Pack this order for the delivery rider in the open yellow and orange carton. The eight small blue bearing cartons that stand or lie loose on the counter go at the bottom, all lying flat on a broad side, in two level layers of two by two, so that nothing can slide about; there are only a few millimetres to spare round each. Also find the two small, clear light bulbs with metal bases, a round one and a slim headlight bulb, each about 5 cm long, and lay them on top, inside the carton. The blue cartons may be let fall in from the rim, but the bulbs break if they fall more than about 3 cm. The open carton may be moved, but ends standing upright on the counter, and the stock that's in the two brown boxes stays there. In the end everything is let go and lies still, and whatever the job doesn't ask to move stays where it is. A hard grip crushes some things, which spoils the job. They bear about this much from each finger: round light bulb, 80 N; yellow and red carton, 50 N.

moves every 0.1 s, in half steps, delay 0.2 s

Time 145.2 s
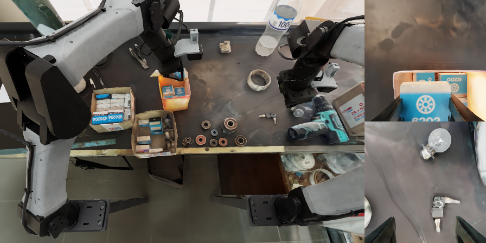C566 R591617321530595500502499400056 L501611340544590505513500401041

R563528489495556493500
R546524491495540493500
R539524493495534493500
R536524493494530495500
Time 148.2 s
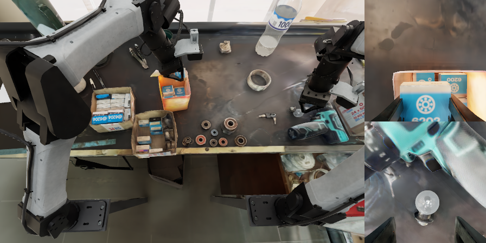C566 R611622319526595481447498415056 L501611340544590505513500401041

hold
hold
hold
R502520501500502500500 L499504502
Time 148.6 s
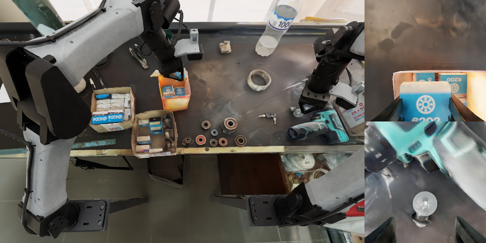C566 R611623318526595481447497415056 L501611340544590505513500401041

R503536500500504500500 L496508502
R501536496 L496508502
R502538491496504502500 L496512502
R502536494 L496514502
R502534494 L493516502
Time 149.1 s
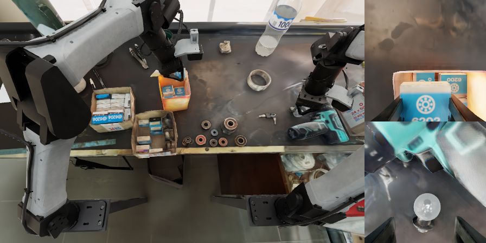C566 R611626319527595482446499416056 L501611340544590505513500401041

R501532493496504502500 L491518498
R499528494 L491520498
R501522496 L490518497
R501522496 L491518498
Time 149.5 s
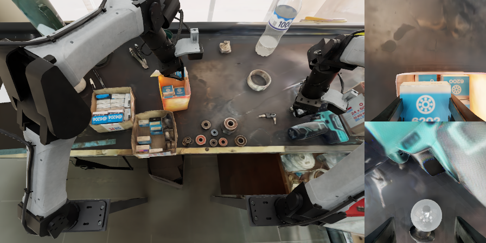C566 R612631318526595481445499416056 L502611341544589506513501401041

R501522496 L490518497
R501526496 L488520498
R499522494 L488518498
R499516494 L490514500
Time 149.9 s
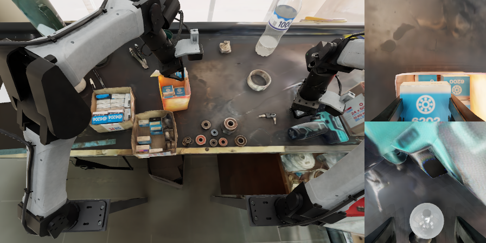C566 R612633318526595481445499417056 L502612341544590506513501401041

R501510496 L491514498
R500508497 L490514500
R500508497 L490514500
R500506497 L491512498
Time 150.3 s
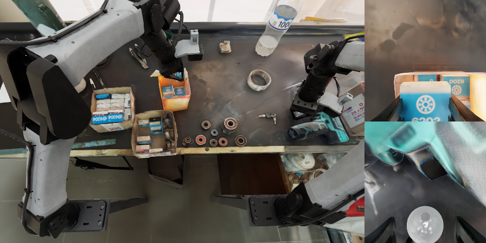C566 R612635318526595481445498417056 L502612341544590506513501401041

R500504500 L494508498
L496502499
L496496502
L497494503
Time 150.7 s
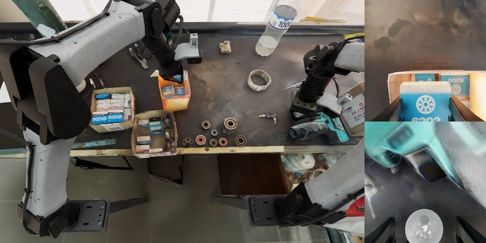C566 R612636317526594480444497417056 L501615340543590505512499401041

L497494503
L497494503
L497494503
L499494502
L499494502
L500494500
L500494500
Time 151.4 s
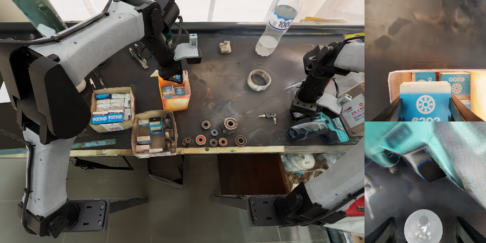C566 R612636317525595480444497417056 L501615340543590505512499401041

R502498501500500500495 L500494500500500500540
R502498501501500498495 L500494500500500500540
R500500503501500498490 L500494500500500500539
R500498500500500500490 L500494500500500500519
R500498500500500500490 L502494501500500500509
